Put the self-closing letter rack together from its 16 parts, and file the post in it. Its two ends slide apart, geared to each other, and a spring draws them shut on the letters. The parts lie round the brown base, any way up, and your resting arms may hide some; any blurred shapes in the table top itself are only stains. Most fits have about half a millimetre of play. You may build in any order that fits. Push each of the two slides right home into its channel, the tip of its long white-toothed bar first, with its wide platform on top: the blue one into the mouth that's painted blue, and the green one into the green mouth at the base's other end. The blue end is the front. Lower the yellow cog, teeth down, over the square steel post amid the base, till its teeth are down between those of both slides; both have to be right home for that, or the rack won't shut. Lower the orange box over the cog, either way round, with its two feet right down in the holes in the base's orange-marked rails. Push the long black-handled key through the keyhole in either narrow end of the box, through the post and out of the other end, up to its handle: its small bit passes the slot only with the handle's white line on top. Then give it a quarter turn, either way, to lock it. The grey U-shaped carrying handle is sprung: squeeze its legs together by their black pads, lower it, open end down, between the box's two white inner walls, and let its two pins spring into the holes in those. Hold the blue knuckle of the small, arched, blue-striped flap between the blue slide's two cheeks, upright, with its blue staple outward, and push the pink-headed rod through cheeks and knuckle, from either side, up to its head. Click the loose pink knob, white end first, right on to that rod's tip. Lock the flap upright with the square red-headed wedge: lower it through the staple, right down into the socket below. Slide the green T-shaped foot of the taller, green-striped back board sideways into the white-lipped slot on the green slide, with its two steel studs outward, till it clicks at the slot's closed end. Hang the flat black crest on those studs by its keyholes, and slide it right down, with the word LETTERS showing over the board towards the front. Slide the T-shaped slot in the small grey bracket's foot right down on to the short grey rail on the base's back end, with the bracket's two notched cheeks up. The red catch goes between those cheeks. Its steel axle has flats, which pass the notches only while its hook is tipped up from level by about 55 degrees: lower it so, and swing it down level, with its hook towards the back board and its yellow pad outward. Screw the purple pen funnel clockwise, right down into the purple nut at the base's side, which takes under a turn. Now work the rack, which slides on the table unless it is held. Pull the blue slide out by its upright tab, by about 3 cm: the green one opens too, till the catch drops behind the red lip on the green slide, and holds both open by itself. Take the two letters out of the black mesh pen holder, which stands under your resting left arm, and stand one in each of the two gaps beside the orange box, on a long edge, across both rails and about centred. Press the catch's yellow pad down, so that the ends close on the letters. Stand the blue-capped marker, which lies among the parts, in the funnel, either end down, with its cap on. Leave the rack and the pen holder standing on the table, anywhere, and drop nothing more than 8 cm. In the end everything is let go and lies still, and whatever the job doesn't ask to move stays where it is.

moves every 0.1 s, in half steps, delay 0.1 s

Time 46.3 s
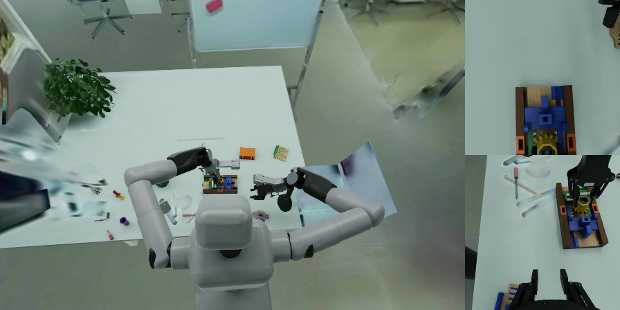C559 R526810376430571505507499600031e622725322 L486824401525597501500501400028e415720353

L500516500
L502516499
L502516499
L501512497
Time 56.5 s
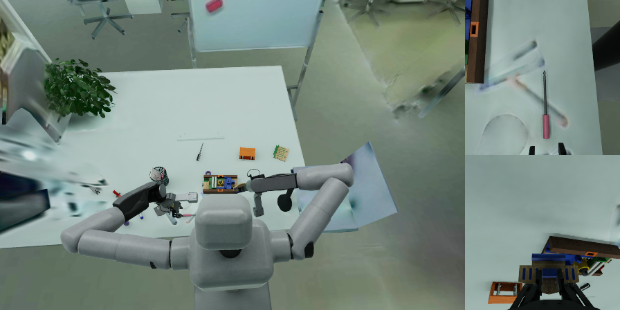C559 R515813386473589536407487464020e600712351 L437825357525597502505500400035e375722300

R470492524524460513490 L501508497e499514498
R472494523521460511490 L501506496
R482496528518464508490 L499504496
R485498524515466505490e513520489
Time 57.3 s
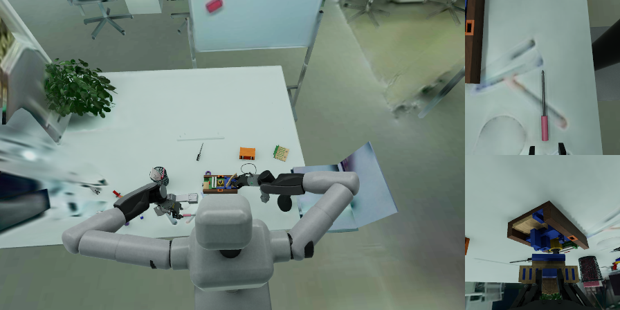C559 R504811395440573534444493417020e605718347 L437826357525597501504500400035e375724300

R485500523509464501490e489510510
R485500524511462500490e486514514
R484502521509464501490
R483502519508464499490
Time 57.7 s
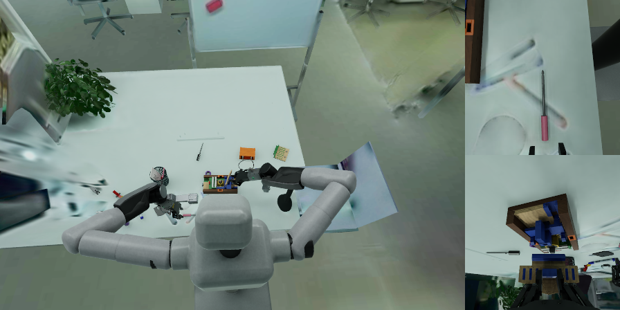C559 R500811399431570519473499404020e602719350 L437826357524597501504500400035e375724300

R486504516508468499490
R492508513506472498490
R496508506503478497490
R496506508503486497490e488512509
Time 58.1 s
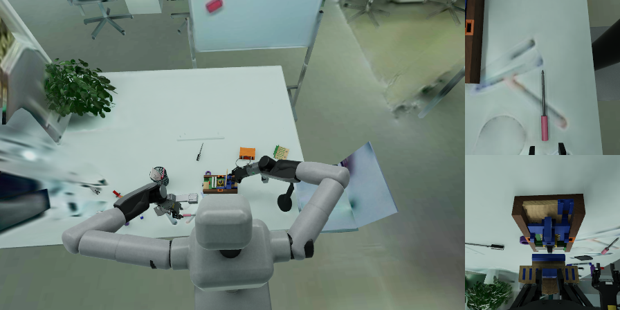C559 R498812401429570508492503400020e597720354 L437826357524597501504500400035e375724300

R497506503502490499490e493514505
R495502504501492502490
hold
hold
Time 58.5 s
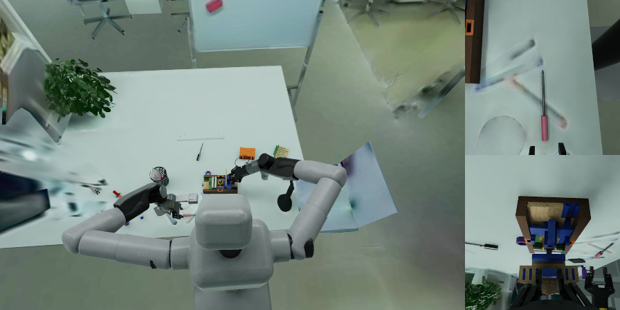C559 R497813401429570503500505400020e595721355 L437826357525597501504500400035e375724300

hold
hold
L503516501
L504530501
L508528497
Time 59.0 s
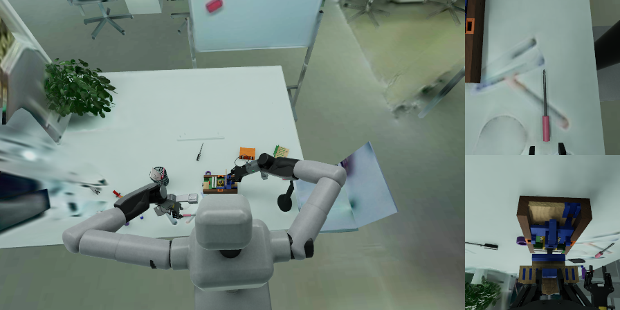C559 R497813401429570503500505400020e595721355 L437828357524597502504501400035e375724301

L507524495
L506520498501500502500
L506518498
L506516498
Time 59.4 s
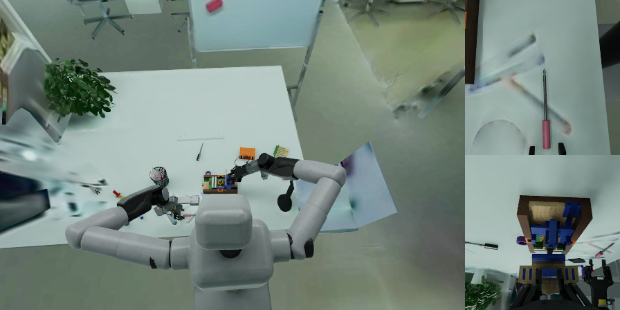C559 R497813401429570503500505400020e595721355 L438833357524597502505501400035e376725305

L506516498
L506516498
L506514498
L504510499
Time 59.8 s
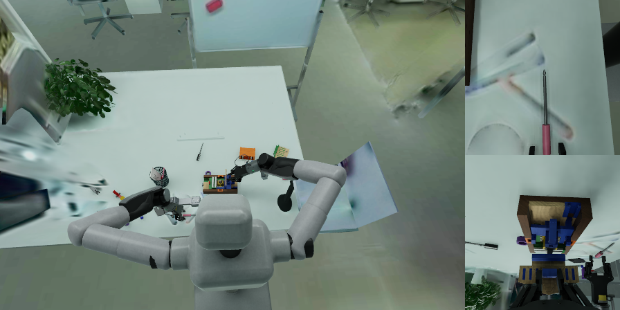C559 R497813401429570503500505400020e595721355 L438836357523597502505501400035e376725306

L504504499
hold
L504500501498500501465
L504500501498500501465
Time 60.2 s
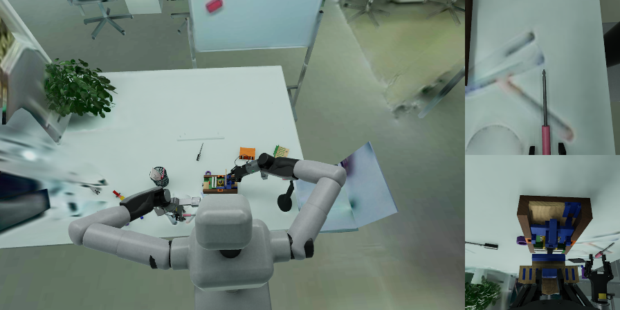C559 R497813401429570503500505400020e595721355 L438837357523597501505500400029e376726307

L503500501500500500478e499506496
L500500500500500500490e498506494
L499500498499500498490
L500500500500500500490
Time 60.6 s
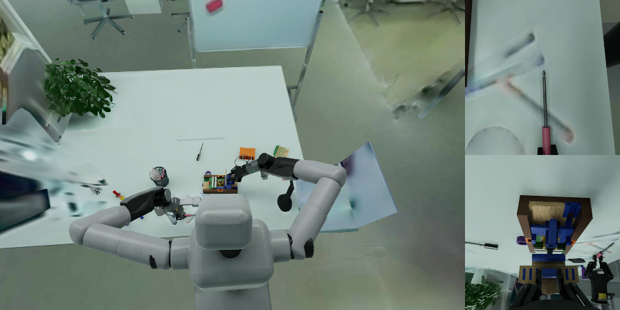C559 R497813401429570503500505400020e595721355 L439837357524597501504500400011e376726307

hold
hold
hold
hold
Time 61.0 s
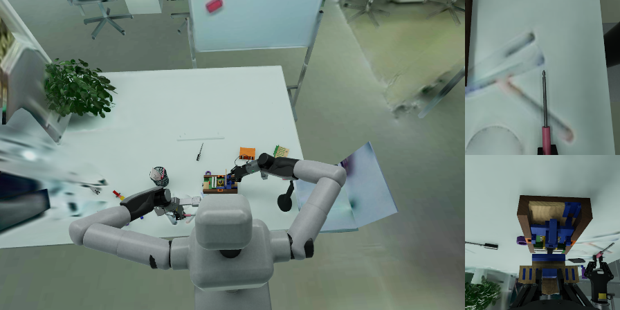C559 R497813401429570503500505400020e595721355 L439837357523597501505500400011e376726307

hold
L500488500
L500476500
L499464504499498498490
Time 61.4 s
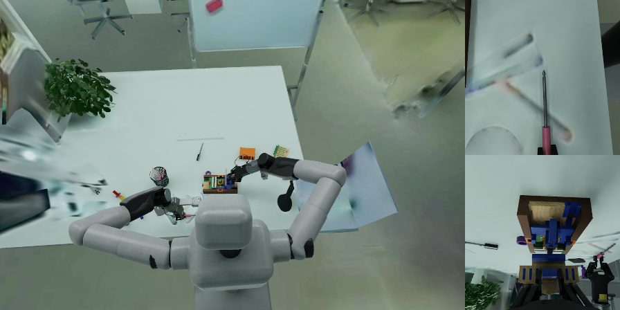C559 R497813401429570503500505400020e595721355 L439835356523597500504499400011e376726306

L499460504
L506468504498486494490
L514478503495478491490
L529482502489470487490
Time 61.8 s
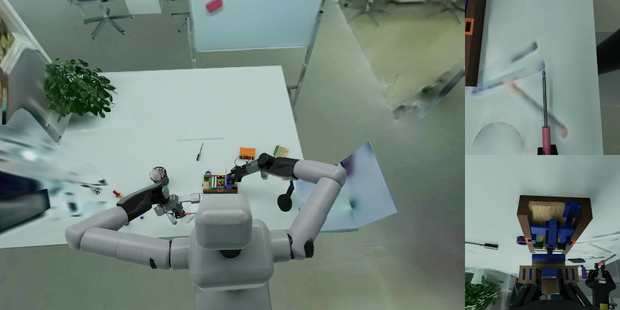C559 R497813401429570503500505400020e595721355 L440829357527596500513496401011e375725303

L541484502486464484490
L552488502483460483490
L560490502482456481490
L566492500482456481490
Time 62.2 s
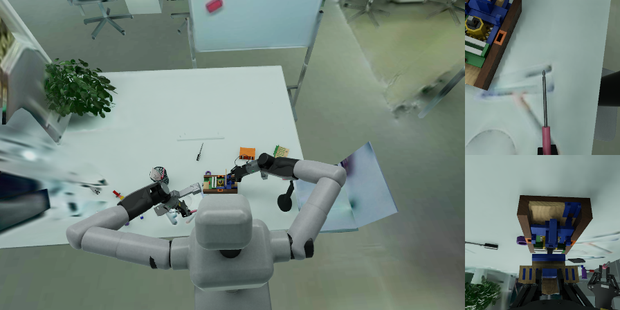C559 R497813401429570503500505400020e595721355 L449826357539592499537483409011e376726304

L569494496481458482490
L571498498481458482490
L572498499481456482490
L573500497481458482490
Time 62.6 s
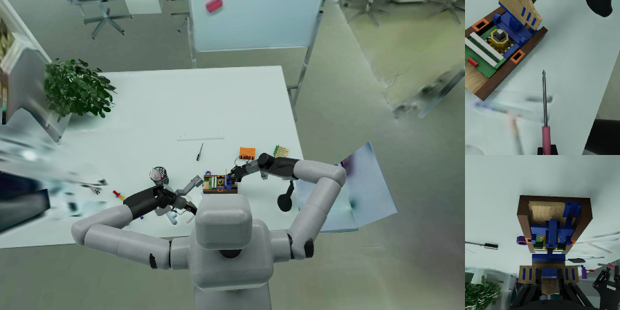C559 R497813401429570503500505400020e595721355 L464824358552586502561465429011e377730308

L573500497482458481490e509536512
L569502496482460481490e508536510
L566504495482462481490
L559506498484466485490
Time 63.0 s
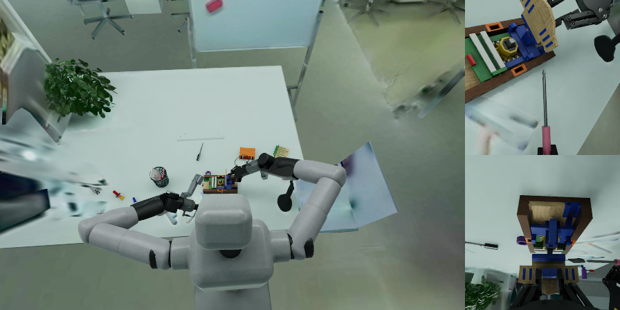C559 R497813401429570503500505400020e595721355 L479824359562577511574446461011e379736311

L554506497486468484490
L549506499486470486490
L542508498486472486490
L534506500489476487490
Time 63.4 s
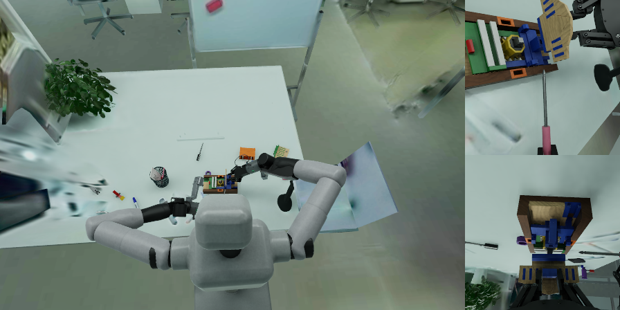C559 R497813401429570503500505400020e595721355 L489825360567572520574435484011e381741314

L525510499488478490490
L517508500491484493490
L511508500494488496490
L505506502497490497490
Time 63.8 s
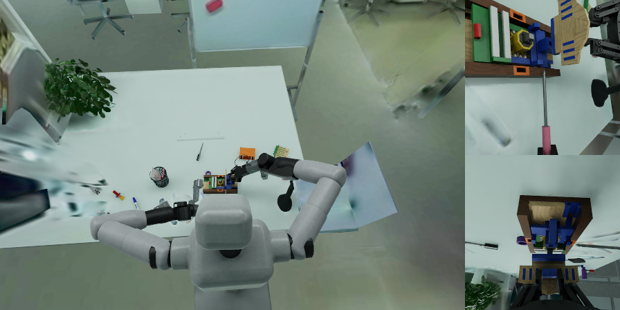C559 R497813401429570503500505400020e595721355 L493826360568569524572430496011e382744315

L503506501497494497490
hold
hold
hold
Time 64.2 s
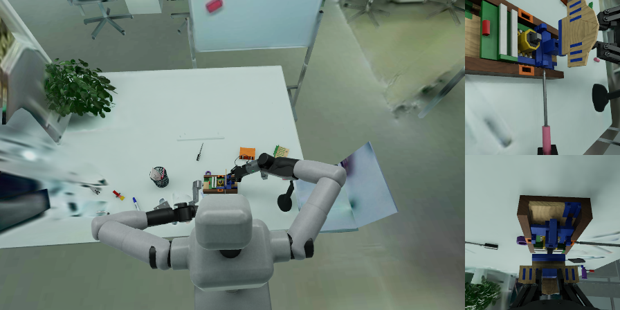C559 R497813401429570503500505400020e595721355 L493827361568569525571429500011e382745315

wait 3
R497506499
R493510498
R493512498
R494512500499500498490
R494512500
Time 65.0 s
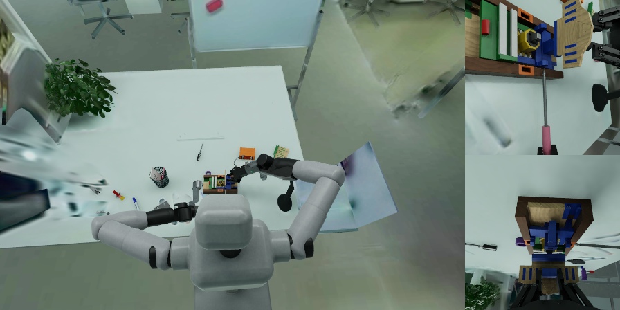C559 R496814401429570503500505400020e594722356 L493827361568568525571429500012e382745315

R494510500
R497512499
R500512500
R502510499
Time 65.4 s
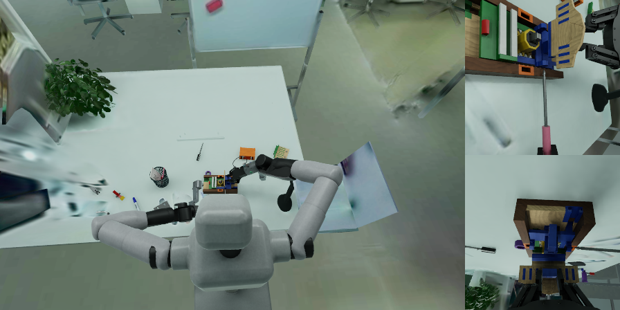C559 R495816401429570503500504400020e593723357 L493827361568568525571429500012e382745315

R501508497
R501506496
R500506494
R502506493497500499490
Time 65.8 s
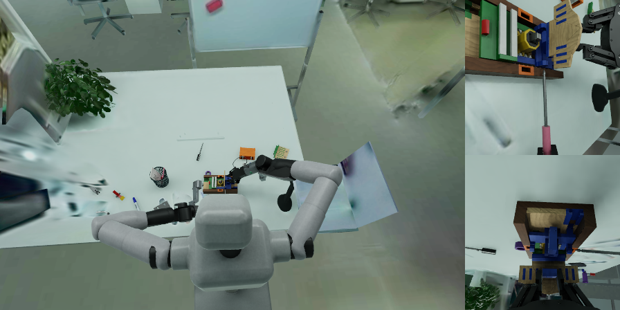C559 R495817401429570503500505400020e593723357 L493827361568568525571429500012e382745315

R502506493496500499490
R501508497493500498490
R503510501491500499490
R501512502494500500490
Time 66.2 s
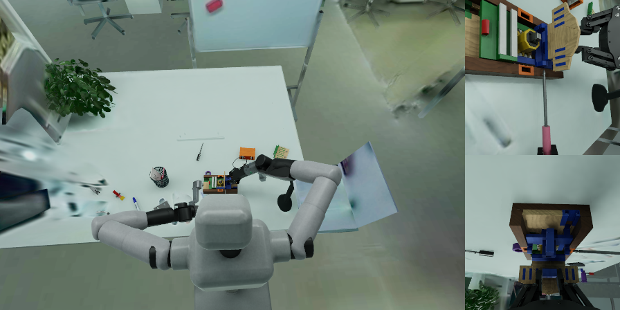C559 R495818401429571500500500400020e592724357 L493827361568568525571429500012e382745315

R501514502
R500514500
R500508500
hold
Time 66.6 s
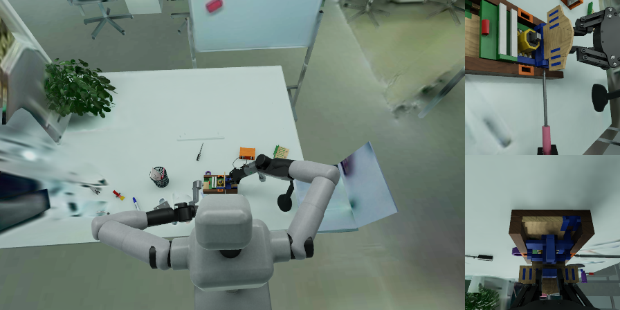C559 R495820401429571499500499400020e591725358 L493827361568568525571429500012e382745315

hold
hold
hold
R502504499
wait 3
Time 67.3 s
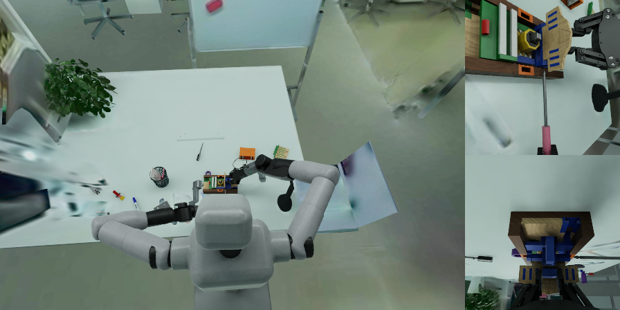C559 R495820401429571499500499400020e591725358 L493827361568568525571429500012e383745315

hold
L503500508
L504500516502498499490
L502500518
L500500519
L500498519
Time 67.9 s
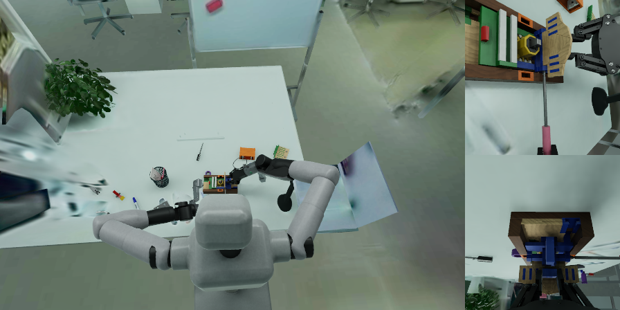C559 R495820401429571499500499400020e591726358 L494827363569568526570429501012e383746316

L499498522
L499500522
L500500523
L499498522
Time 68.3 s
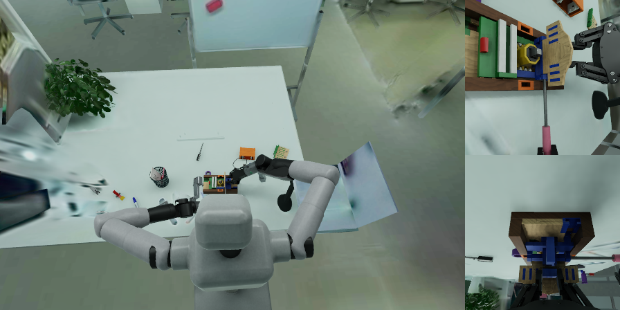C559 R495820401429571499500499400020e591726358 L494827367569568526570429501012e384746318

L499498522
L498498524
L498498524e504510501
L498498524e504512499
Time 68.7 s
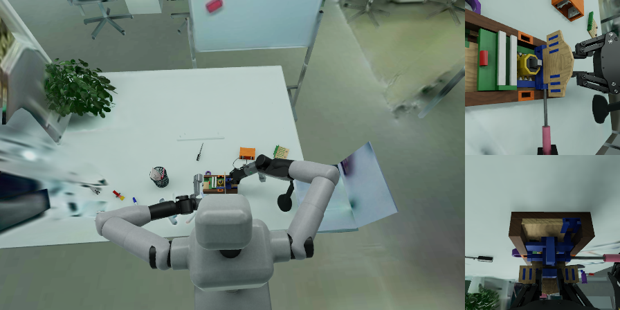C559 R495820401429571499500499400020e591726358 L494827370569568525570429501012e385746319

L500500523
L499500522
L499498520
L499498522
